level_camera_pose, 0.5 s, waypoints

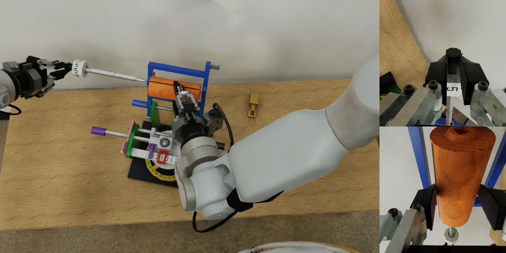R -33 758 429, -27 34 90, -8 92 -38, 48. L -302 766 504, 41 63 66, 13 -76 64, 16. Camera 1214, 0 91 41, 100 0 0
R492690357473534590492592462048 L424691376541563566513424564016

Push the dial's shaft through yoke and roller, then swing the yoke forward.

R492690359476535590493592462003 L424691376541563566513424564000
